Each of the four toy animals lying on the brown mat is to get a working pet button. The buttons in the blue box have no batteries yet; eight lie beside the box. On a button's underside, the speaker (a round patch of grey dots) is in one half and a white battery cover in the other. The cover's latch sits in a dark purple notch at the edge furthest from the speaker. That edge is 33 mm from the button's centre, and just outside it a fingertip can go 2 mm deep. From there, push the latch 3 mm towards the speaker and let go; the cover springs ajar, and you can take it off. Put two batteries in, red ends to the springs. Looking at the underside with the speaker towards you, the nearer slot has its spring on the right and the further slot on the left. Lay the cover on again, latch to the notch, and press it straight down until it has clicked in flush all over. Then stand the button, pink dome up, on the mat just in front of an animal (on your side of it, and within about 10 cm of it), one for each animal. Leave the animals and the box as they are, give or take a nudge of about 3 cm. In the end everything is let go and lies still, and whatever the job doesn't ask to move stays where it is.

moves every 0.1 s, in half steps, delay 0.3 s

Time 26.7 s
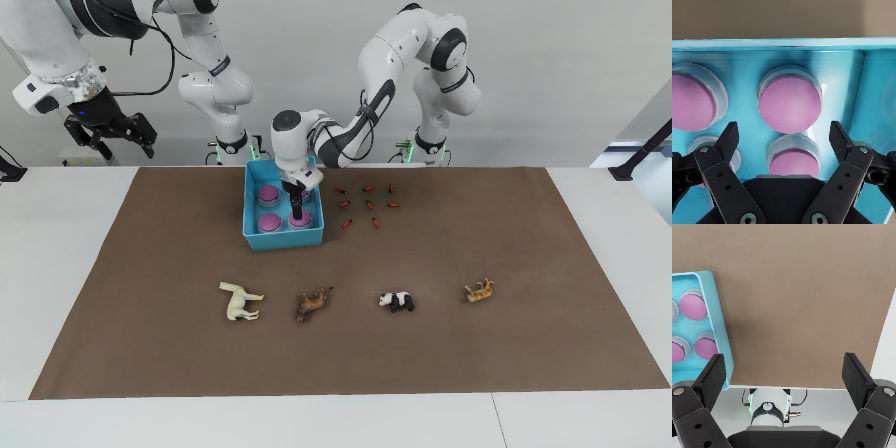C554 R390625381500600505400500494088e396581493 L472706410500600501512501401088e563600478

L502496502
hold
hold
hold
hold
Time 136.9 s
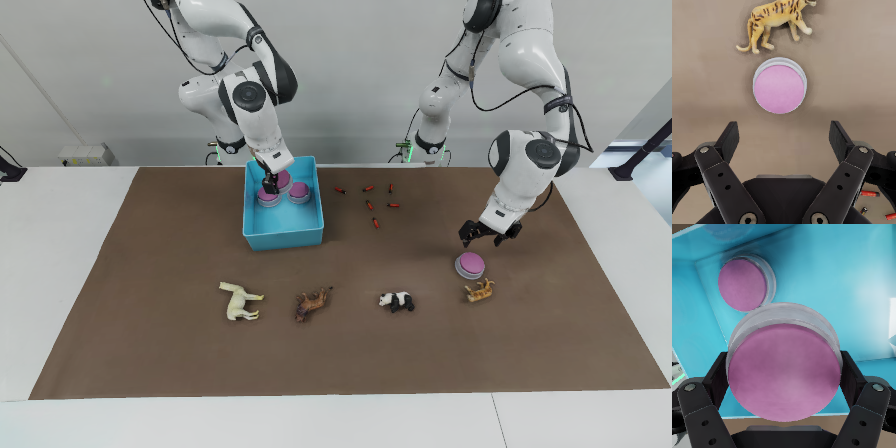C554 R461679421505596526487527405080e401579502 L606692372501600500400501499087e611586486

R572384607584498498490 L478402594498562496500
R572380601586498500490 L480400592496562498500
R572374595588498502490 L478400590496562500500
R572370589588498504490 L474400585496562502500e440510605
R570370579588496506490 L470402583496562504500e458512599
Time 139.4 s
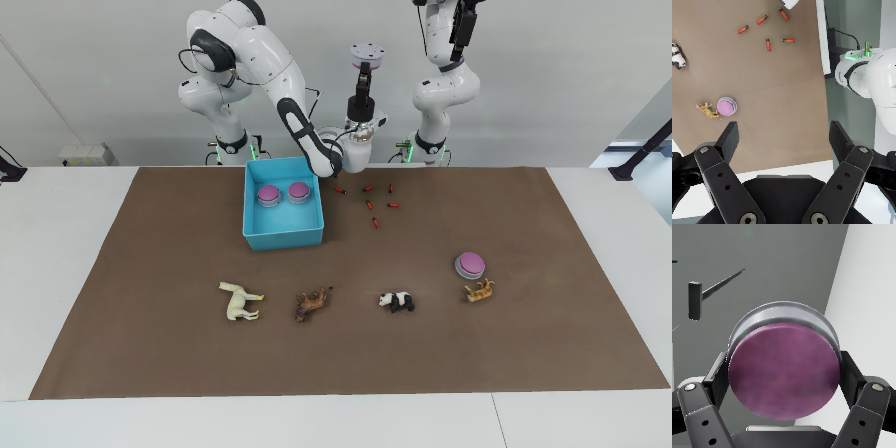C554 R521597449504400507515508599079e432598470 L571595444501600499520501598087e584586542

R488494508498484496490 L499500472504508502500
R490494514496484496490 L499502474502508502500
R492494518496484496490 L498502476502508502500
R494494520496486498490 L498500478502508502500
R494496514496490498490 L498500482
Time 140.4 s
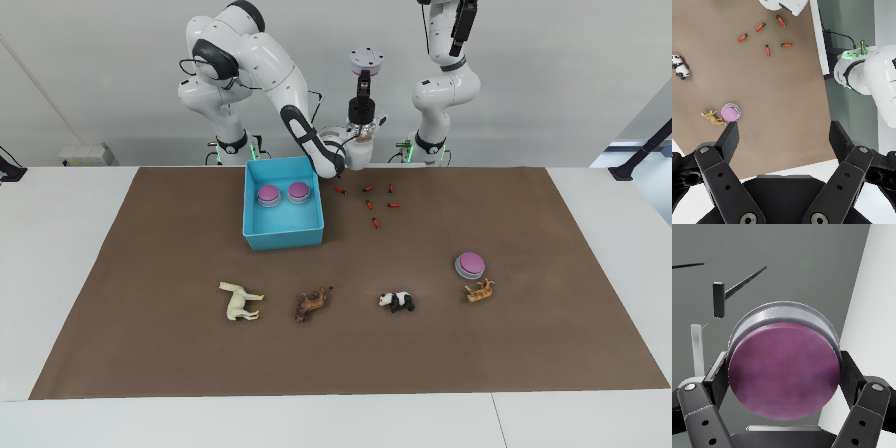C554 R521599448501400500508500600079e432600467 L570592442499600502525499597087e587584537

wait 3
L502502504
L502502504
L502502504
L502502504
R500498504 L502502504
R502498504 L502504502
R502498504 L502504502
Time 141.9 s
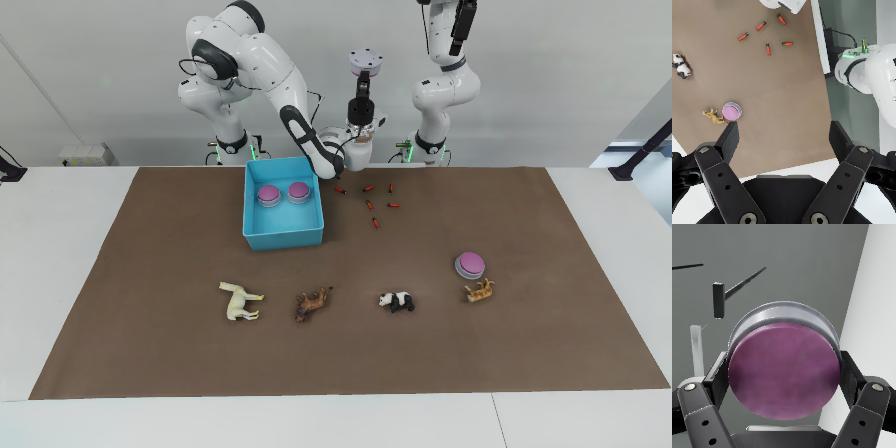C554 R520600448501400500508500600079e432600467 L570592442500600501525499597087e587584537

hold
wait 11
R500500498502522500490 L480500502
R500500498502542500490 L462500505
R502500498502578500490 L430502509502500500500
R502498498502604498490e502498504 L402502512
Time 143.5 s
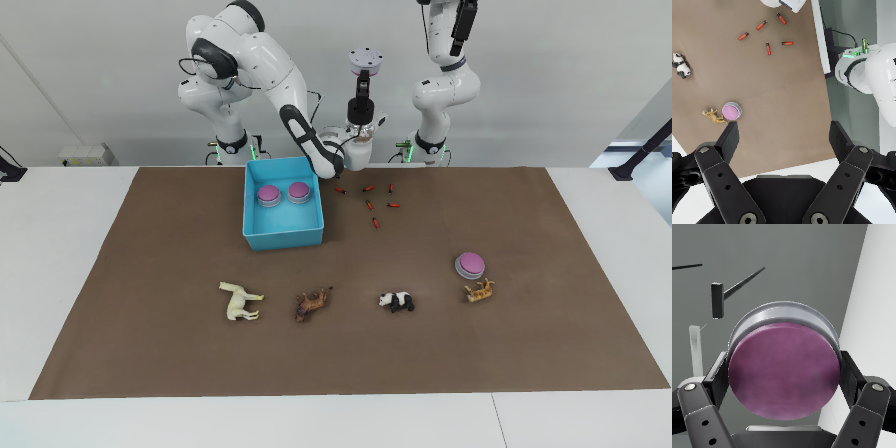C554 R520599448501400501510501599079e432600468 L570592442500600501525499597087e586584537

R502498500502622500490e500498502 L370502515506496500500
R500498496502630500490 L350500517506496500500
R500498494502632500490 L342498515508496502500
R500498494502632500490 L342496511510498502500
R502498494502632500490e498496506 L360492505512498504500
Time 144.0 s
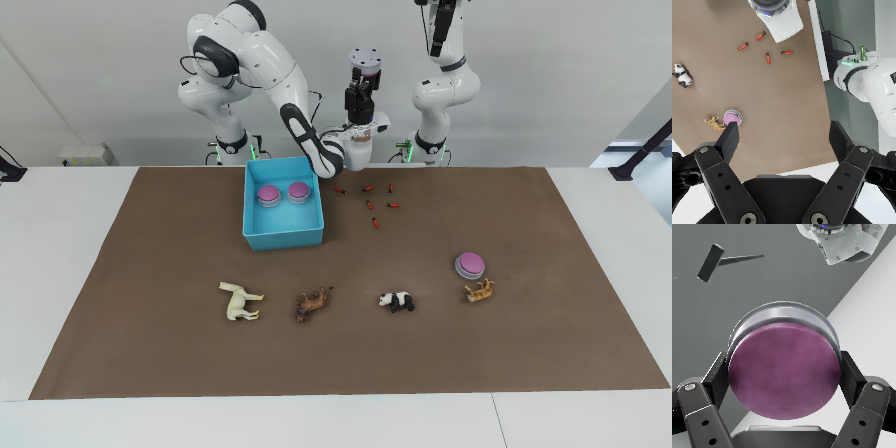C554 R520599449501400501562501579079e433599469 L557593444502600501526498597087e585585537

R502498498502634500490e496496502 L376490501512498506500
R502500494504634500490 L398490498512498508500
R502502492504634500490 L414494498510498508500e518484422
R502502492504634500490 L430500499510498508500e517488440
R502500494504634500490e496498502 L442506499508498508500
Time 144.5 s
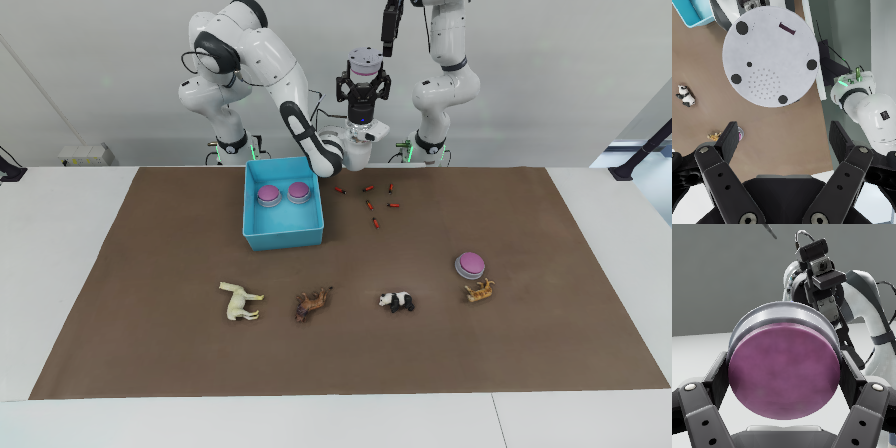C554 R520599449500400501600500502079e434598471 L532596448505600503525496597087e582584531

R502500496504612500490e492498494 L454510501506500506500
R502500494504592500490 L462514501506500506500
R502502492504558502490 L470508503504498504500
R504502492504530502490 L476506506506498504500
R504502492504512502490 L480502506506498504500
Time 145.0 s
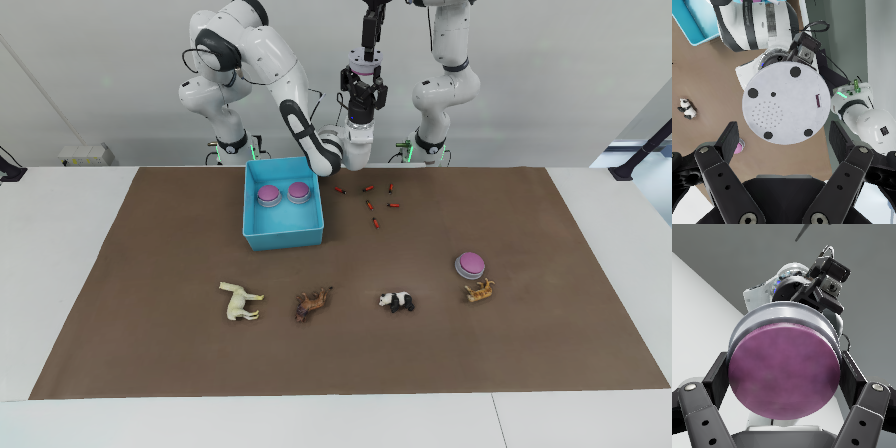C554 R520599449499400501569499427079e434598472 L523598447503600505525495597087e582583526

R504502492504504502490 L482500506506498504500
R504502492 L482498506506498504500
R504502492 L482498506506498504500
R504502494 L484498504504498504500
R506502494 L486496502
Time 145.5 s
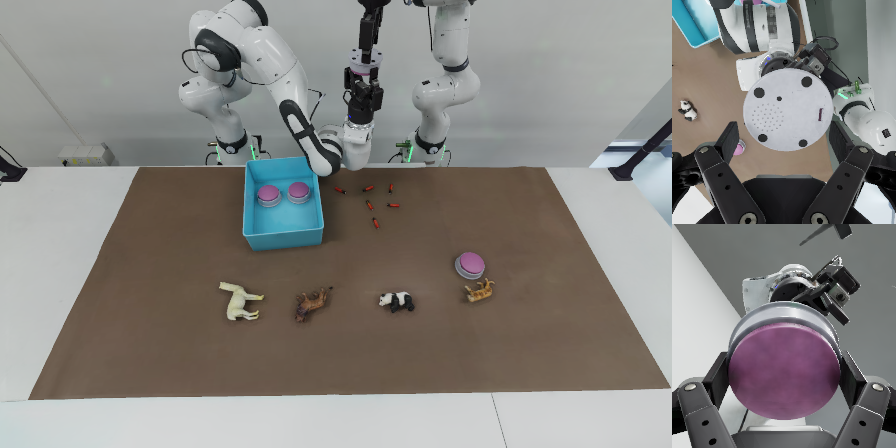C554 R520599449499400501554499416079e434598472 L522599447503600505525494597087e582583526

R506502496 L492494500
R504502496 L496492500
L498494502
L500496502
L502498504
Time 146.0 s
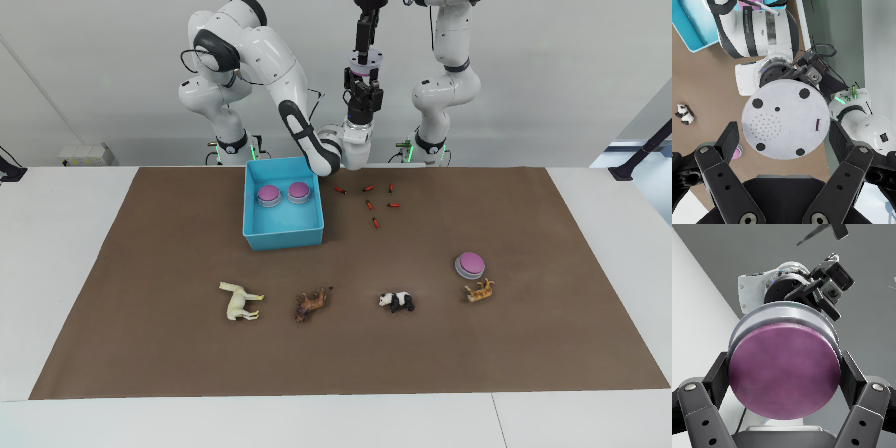C554 R520599448500400500554500416079e433598472 L519600448502600507524493597087e583583524

L502500504
L502502504
L504502504
L504502504
L504502502
L504502502
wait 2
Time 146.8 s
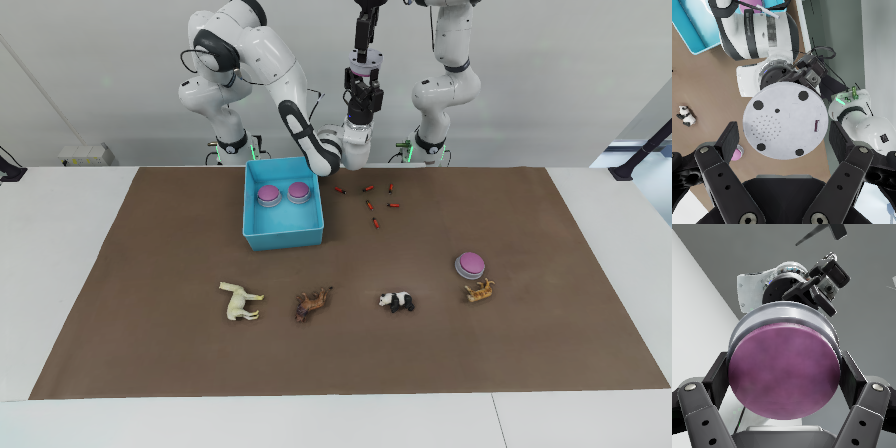C554 R520599448500400499554501416079e433598472 L519599448501600507525493597087e583582523

L502508500
L502516500
L504522500
L504526500
L504522498
L504514496
L504508496494502502500
L504506496494502502500
L504504496494502502500
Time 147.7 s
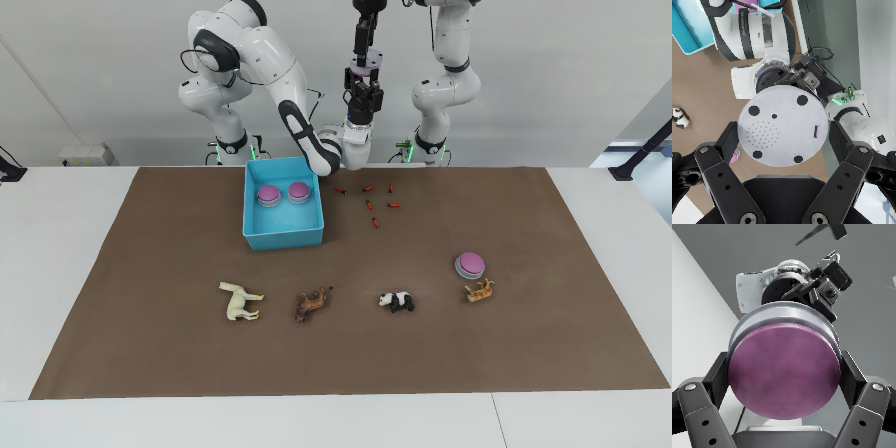C554 R520599448500400499554501416079e433598472 L519602448502600509524490597087e583583524

L506506494494502502500
L506504496
L504504498
L502502500498502500482
L500502500500502500482
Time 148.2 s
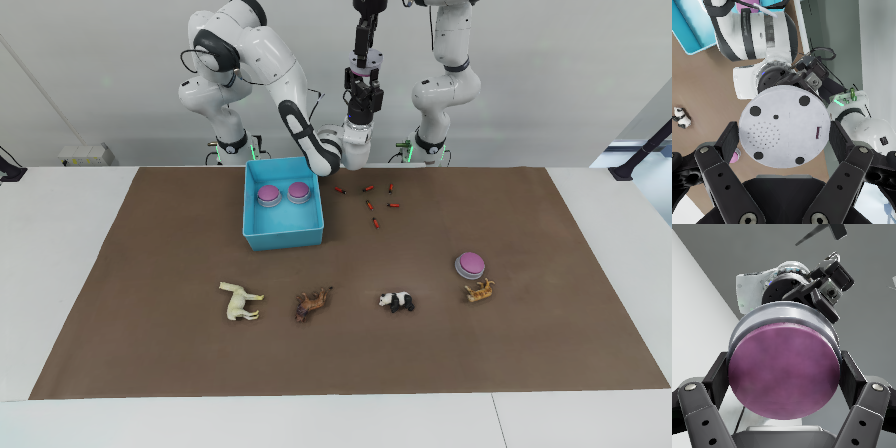C554 R520599448500400499554501416079e433598472 L519602448501600508524492597087e583583525

L498500500500500500483
R498496496 L498504506
R498494496 L498502506504500498515
R498494496 L498500506504500498515
R498494496 L498484508504500498515
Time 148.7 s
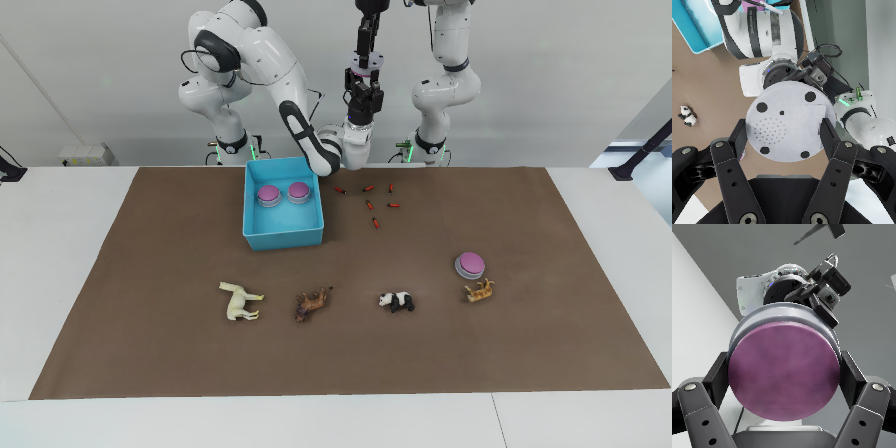C554 R520600448501400498554502416079e433598472 L520602447500600505525495597072e583583528

R498494498 L498468504
L500454512498500500500
L504444516494498502500
L507442528492498502500
L513444536490496502500
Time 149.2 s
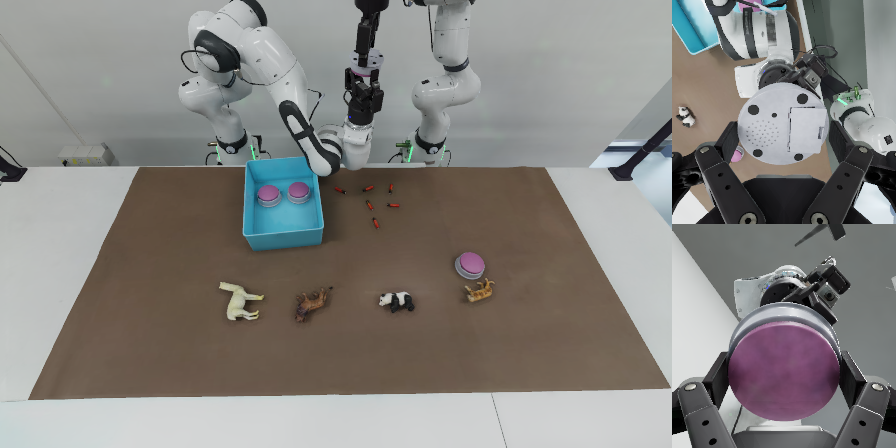C554 R520599448500400499554501416079e433598472 L520601448501600506526494596087e583583528

L511458530492474502479
L510472520496452500479
L506484508500412500480
L506490500502380500500
L506494492502360500500
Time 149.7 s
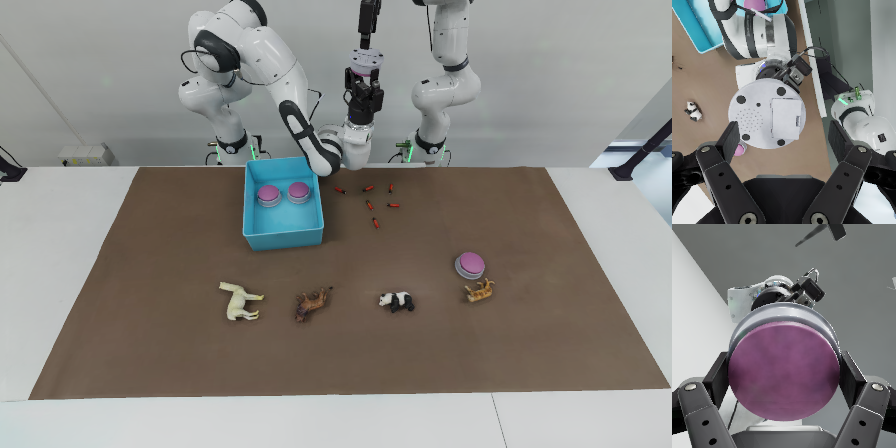C554 R520599448500400499554501416079e433598472 L520594453499600500522500598078e582584531

L504494492502352498500e460512501
L504494494502350498500e456514501
L504492498502348498500
L504490496500370496500
L506492494500392496500
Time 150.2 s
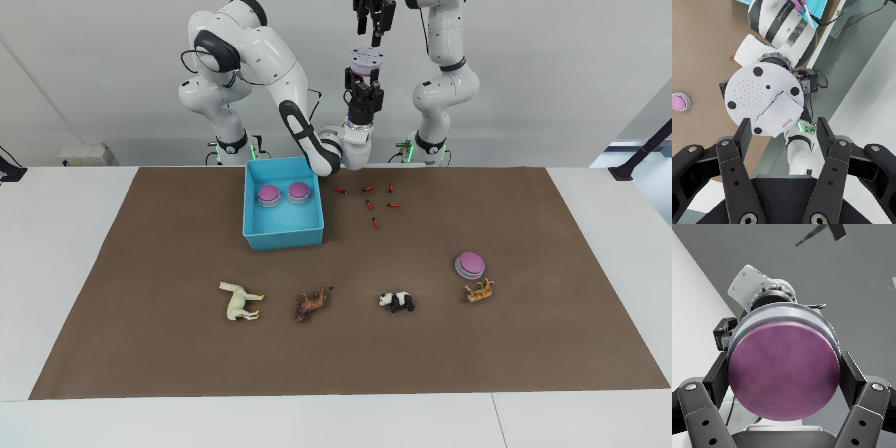C554 R520599448500400499554501416079e433598472 L521593454498600500447498585066e578586534

L504492494500432494500
L504490496500460496500
L502490498500480496500
L502488498500488498500
L502488498500492498500
